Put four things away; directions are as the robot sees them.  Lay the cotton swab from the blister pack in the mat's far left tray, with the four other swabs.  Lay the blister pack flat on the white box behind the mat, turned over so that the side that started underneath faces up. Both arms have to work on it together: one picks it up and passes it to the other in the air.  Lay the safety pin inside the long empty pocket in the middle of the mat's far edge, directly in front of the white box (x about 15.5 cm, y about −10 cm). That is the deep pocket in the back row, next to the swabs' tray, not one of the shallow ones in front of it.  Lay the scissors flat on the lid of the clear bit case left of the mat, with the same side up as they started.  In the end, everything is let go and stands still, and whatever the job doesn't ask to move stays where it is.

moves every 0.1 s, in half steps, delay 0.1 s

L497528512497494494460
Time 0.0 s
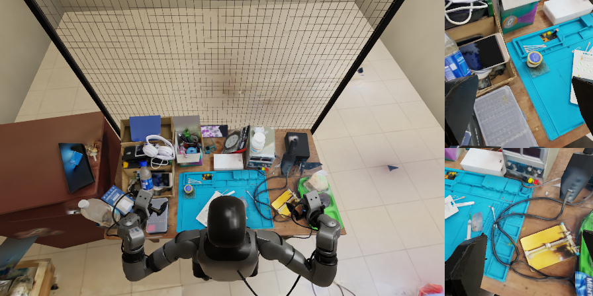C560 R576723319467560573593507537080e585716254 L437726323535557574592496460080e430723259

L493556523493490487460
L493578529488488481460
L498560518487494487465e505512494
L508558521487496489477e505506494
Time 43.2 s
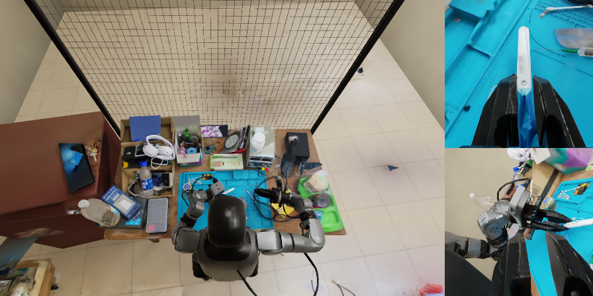C560 R540741335403500526514583554017e589726282 L507773345571563533544498410013e459759293

hold
hold
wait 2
L464478498500490500490
L428456496500480500490
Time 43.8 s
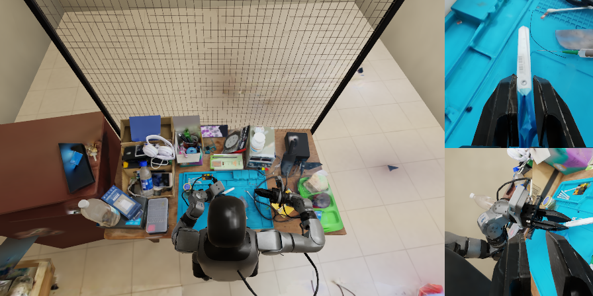C560 R540741335403500526514583554017e589726282 L506772346571562534544499410013e458758293

L409454490498476500490
L413464485498476500490
L424474482498480498490
L424476480498480498490
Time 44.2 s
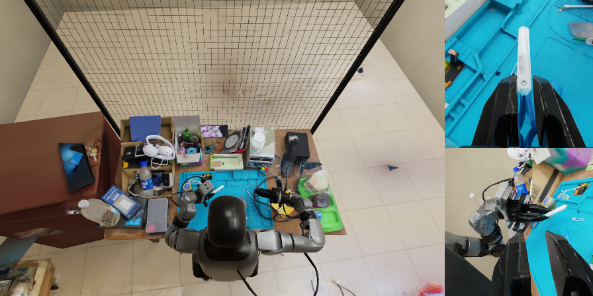C560 R540741335403500526514583554017e589726282 L492765344565562543555500417013e452756291

L420478477498480498490
L422480477498482500490
L422484475500482500490
L422486475500482500490
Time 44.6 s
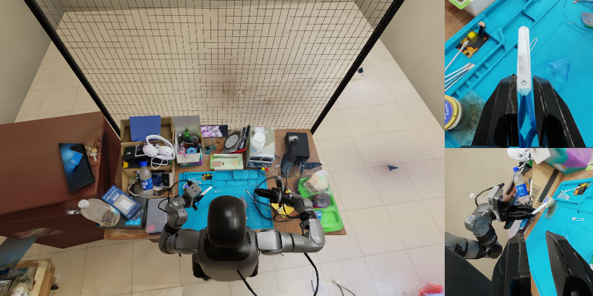C560 R540741335403500526514583554017e589726282 L479762340561562550564498423013e447755283

L424486474502482500490
L424486474502482500490
L423490469502482500490
L423494469500482500490e491480439
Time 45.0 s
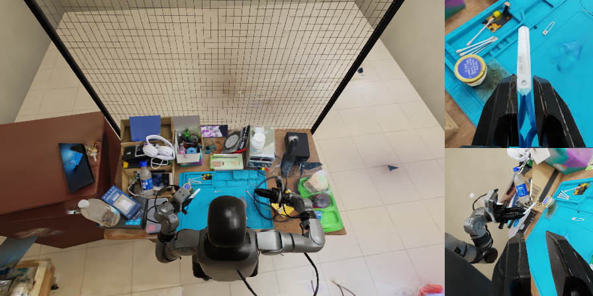C560 R540741335403500526514583554017e589726282 L466760335555562556572499431013e445753274

L419498469500480500490e491476435
L419500467500482500490
L423498471502482498490
L421506469500482498490
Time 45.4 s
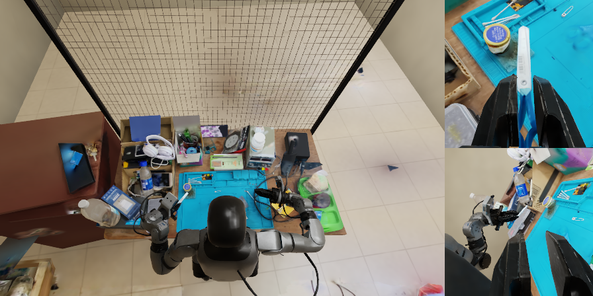C560 R540741335403500526514583554017e589726282 L452760330548562562579499439013e445751263

L423512466498482500490e503476450
L427514464498482500490e501472450
L450508476500488500490
L460508484502490498490
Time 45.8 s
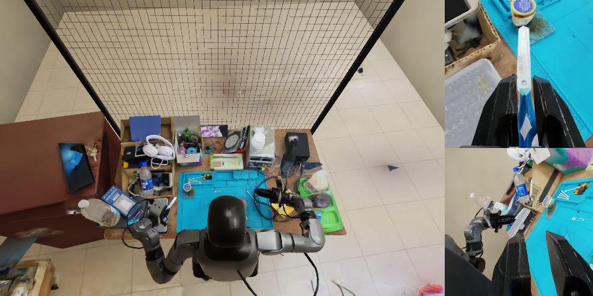C560 R540741335403500526514583554017e589726282 L441762324542562566585499447013e447748256

L466516482500492498490
L466520478498492498490e499476470
L470518481498492500490e495472471
L477514485498494498490
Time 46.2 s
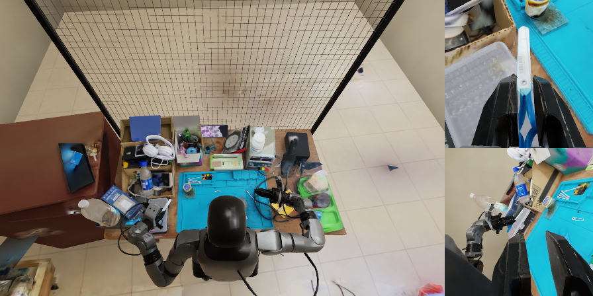C560 R540741335403500526514583554017e589726282 L435765321539562568587499451013e448747254

L483508492
L483510488
L483510486498496498490
L483510486496494500490e496482483
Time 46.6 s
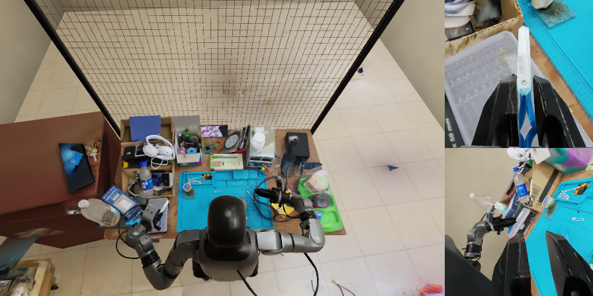C560 R540741335403500526514583554017e589726282 L433766321538561570588500452013e447745252

L483510486496494500490e494480483
L487506489
L491502493
L491500493
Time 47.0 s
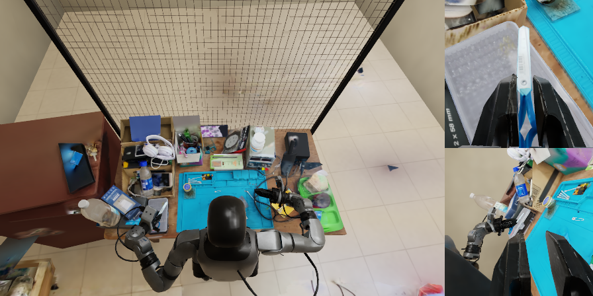C560 R540741335403500526514583554017e589726282 L431768320537561570589499454013e447744250

L493500493
L493500493
L495500493
L494498495
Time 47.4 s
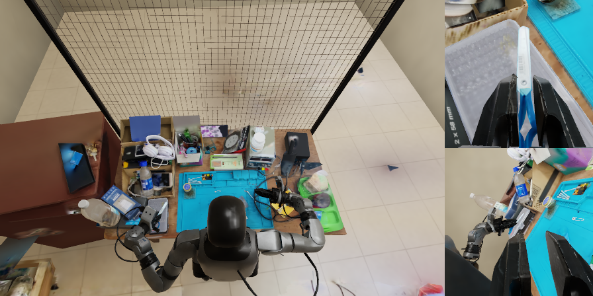C560 R540741335403500526514583554017e589726282 L431768319537561569589499454013e447744250

L494498497
L496498498
hold
hold
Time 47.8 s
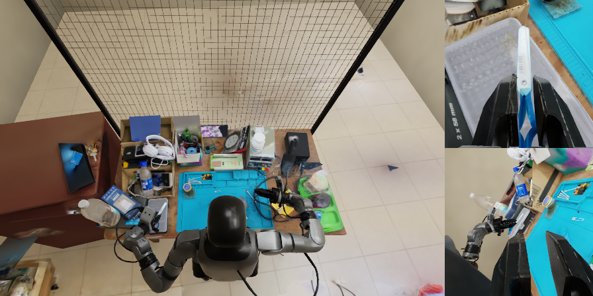C560 R540741335403500526514583554017e589726282 L430768319537562570589498454013e447743250

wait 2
L500500500500500500514
L500500500500500500513
L500500500500500500510
hold
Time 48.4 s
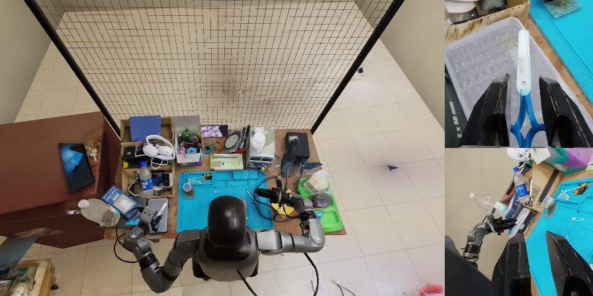C560 R540741335403500526514583554017e589726282 L430768319537562570589498455024e447743250

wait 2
L500472498
L500444496
L498424486
L494420479
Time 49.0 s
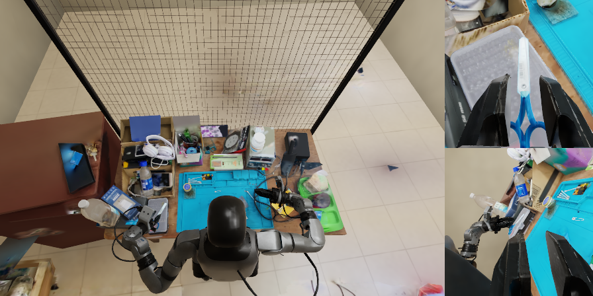C560 R540741335403500526514583554017e589726282 L430762318536562569589499454024e445741249

L494448483e490466485
L497474494e495478489
L500494498
L498496502
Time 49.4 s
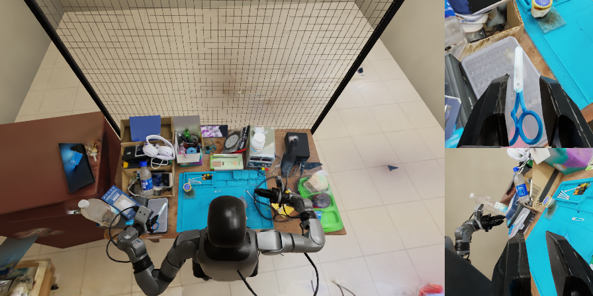C560 R540741335403500526514583554017e589726282 L430754315537562569589498454024e443736247

hold
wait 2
R483502504507492491500 L498486498511508511507
R467504508516484480500 L496472496522516520507
R455514509521476472500 L502466502529522527500
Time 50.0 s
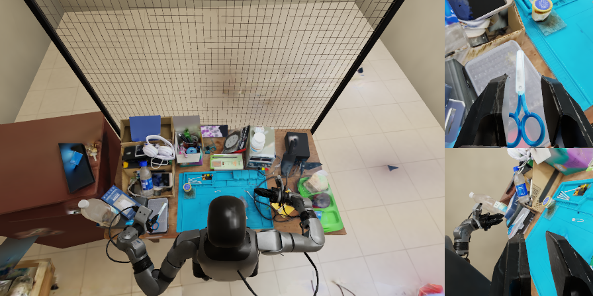C560 R539741336403501524515581557017e588726284 L430752316537560571588503452028e444736247

R455524507519474470500 L505468513531522530500e509500491
R459532508520474468500 L510474523531522530500e504500496
R461536508520474466500 L515478528531524530500
R461540508522476466500 L518482534531524528500
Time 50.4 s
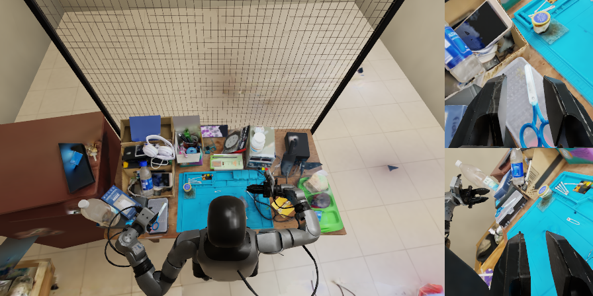C560 R530743338402515510518569570017e586727292 L431746318537553576578527444030e445737246

R461540508522476468500 L516490534529524527500
R463540508522476468500 L516496534529522529500
R465538510524474468500 L516498534529522529500e496516520
R467540510524474466500 L518500534529522529500e494514519
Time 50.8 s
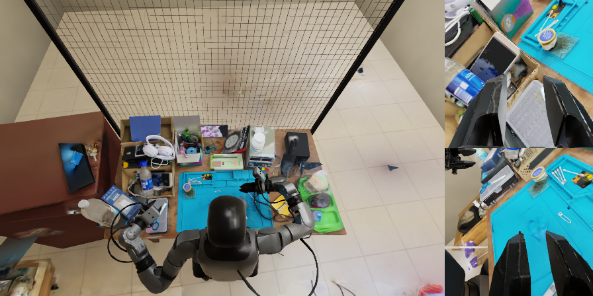C560 R523748340405532499517555582017e583728299 L434742325540544580563550441030e445741250

R467540510524474466500 L518500536527524529500
R467540510524476466500 L520498538529526529500
R469540511522476466500 L520500538529526529500
R468540513524476466500 L520504536529524529500
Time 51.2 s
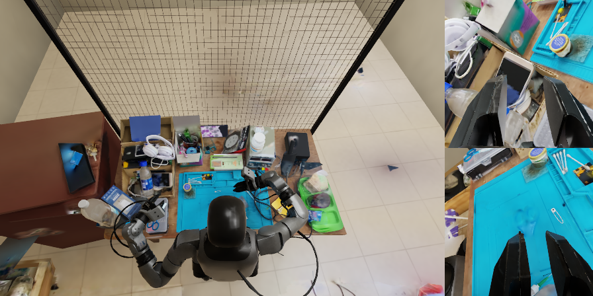C560 R516754341413549490512540591017e578727307 L438741331544537582545570445030e444744255

R470540513524476466500 L520506536527524529500
R470542513526476469500 L520506536527524529500
R472542515526476467500 L522504537527526529500
R472540517526474467500 L522506535529526529500
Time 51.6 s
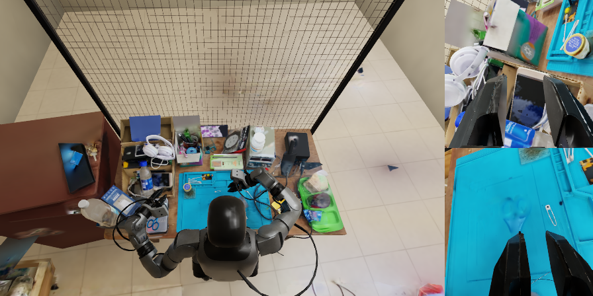C560 R510760342425565485503526597017e572726314 L441740337549530582524585454030e443748263

R472538517528474467500 L524506535529526529500
R474540517526474467500 L522508537529526529500
R474540517528474469500 L524506537527526531500
R472544519528476469500 L524508537527526531500
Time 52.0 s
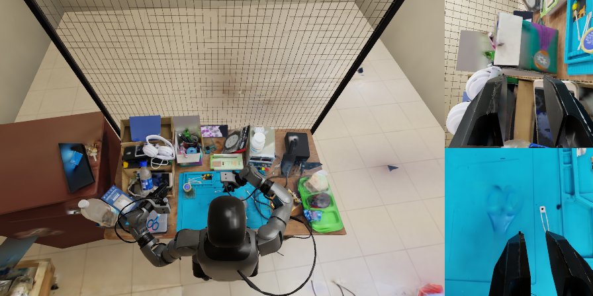C560 R504767344440579485491512599017e564725320 L445739343556524580503595469030e441750272

R472548519525478471500 L524508535527526529500
R484532516518486480500 L520508522518518520500
R496514516511494489500 L520508522518518520500
R503500512509498495500 L521506528522522522500
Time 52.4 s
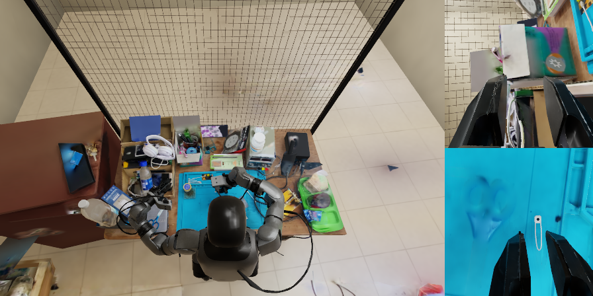C560 R500774345453587487481504598017e556725323 L448739348561521576485598484030e440749282

R499496510506498497500 L522504535525524527500
R497494508506498499500 L521508528521522524500
R497494508 L520510520516520522500
R497496506 L513516513506512519500
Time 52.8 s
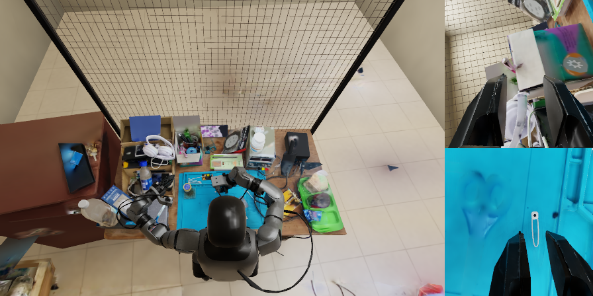C560 R500774346454588488481503598017e556725324 L451738353567518572473596502030e439746290

R500498504 L515512514507512511500
L514502516511510509500
L512502517511510513500
L512498515513510513500
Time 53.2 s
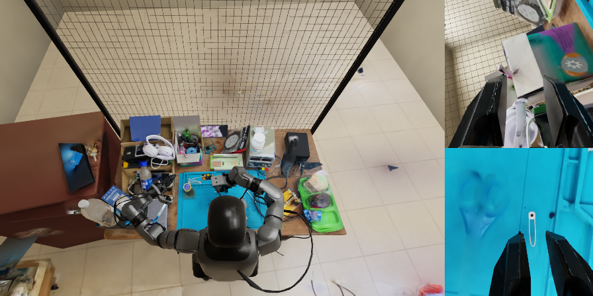C560 R500774346454588489481502598017e555725324 L453741354570519569466594508030e435743290

L512498515511512513500
L510498515511510513500
L507500511505506509500e490484499
L505498507503504506500e490488495
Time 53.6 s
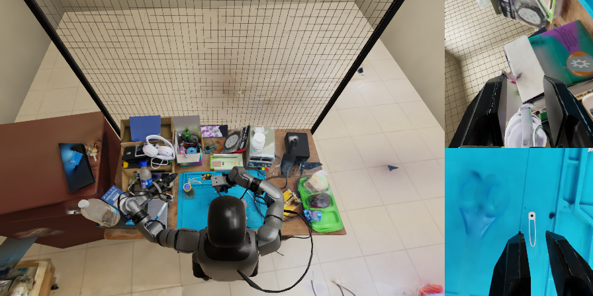C560 R500774346454588490480501598017e555725324 L454741356572520566462591514030e435741291

L505492507
L511486505506504499500
L508488505506502501500
L506492505
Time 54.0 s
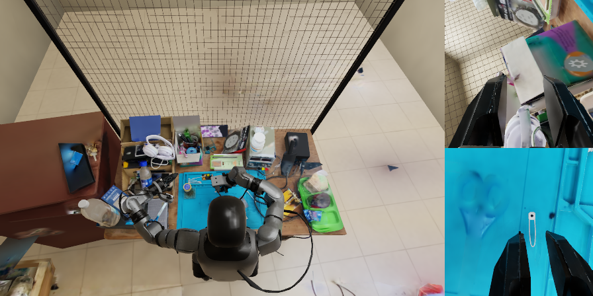C560 R500774346454588490480501598017e555725324 L454741356572521566460590515030e434740291

L504494502
L502496500
hold
hold
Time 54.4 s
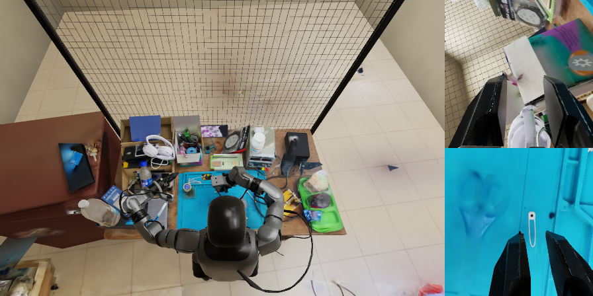C560 R500774346454588490480501598017e555725324 L455741357572520566460590516030e434740291

hold
hold
R498510498500498500500
R496520498
R494526497500496500500
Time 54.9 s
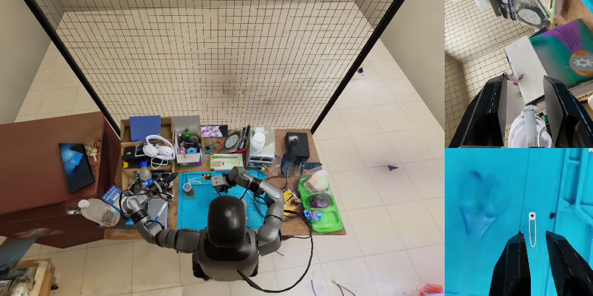C560 R500774346454588489480501598017e555725324 L455740357572520566460590517030e434740291

R494526495
R494524497
R494520497
R496514500
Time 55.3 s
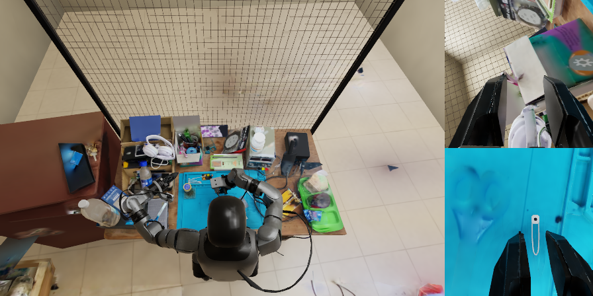C560 R499778346454588489478501598017e554727323 L455740357572520566460590517030e434740291

R498510498
R498508498498498500482
R500508496498498498482
R501508494496500498493
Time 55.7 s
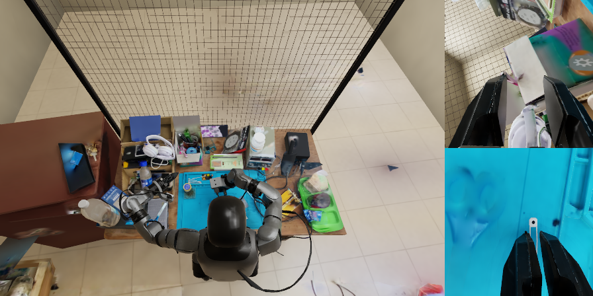C560 R498779346454588490478500598006e554728323 L455740357572520566460590517030e434740291

R503508494496500498495
R503508494496500498495
R501508494498500498495
R502494496
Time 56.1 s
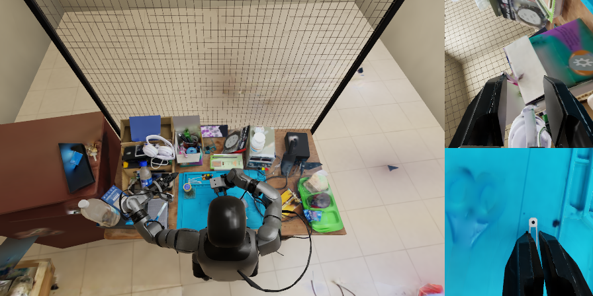C560 R498779346454588489477500597005e553727323 L455740357572520566460590517030e434740291

R504480498
R504458502
R499440510
R493454505
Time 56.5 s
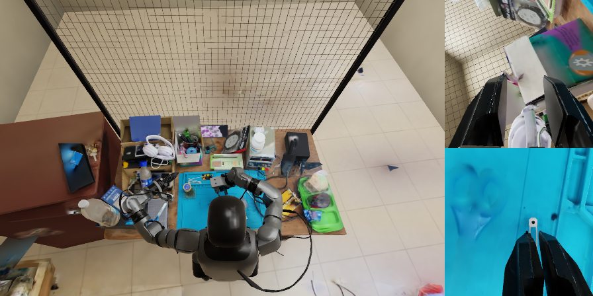C560 R500775347456589489478501597005e554726324 L455740357572520566460590517030e434740291

R494476501
R496492498
R496492500
R496492500
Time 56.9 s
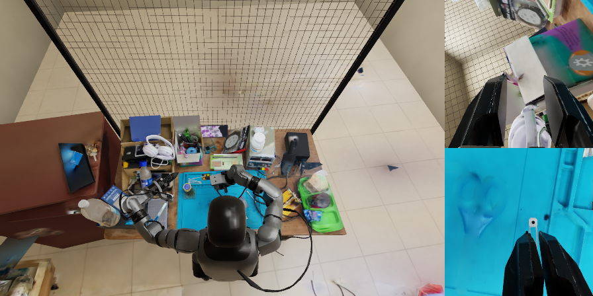C560 R499772347456589489478501597005e554723325 L455740357572520566460590517030e434740291

R496492502
R496494502
R498496502
hold
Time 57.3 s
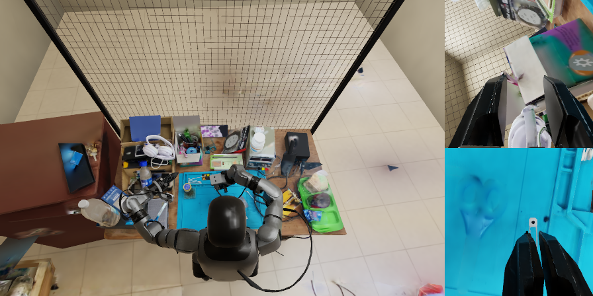C560 R499771347455589489478501597005e554723325 L455740357572520566460590517030e434740291

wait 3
R510494523500514500495
R517488546500528500495
R525490563500540500495
R531498568500544500495
